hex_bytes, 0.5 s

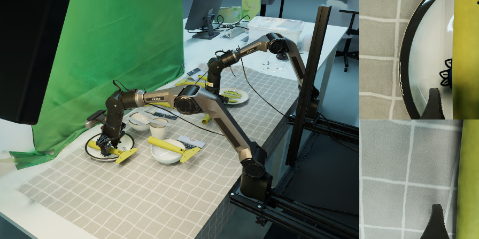R 143 724 1273, -2 100 -3, -91 0 42, 53. L -262 706 972, -25 96 13, 47 0 88, 52. Camera 746, 0 52 86, 100 0 0

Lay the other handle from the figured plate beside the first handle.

7FE7FC7F88008008007907F88017FC800800800791
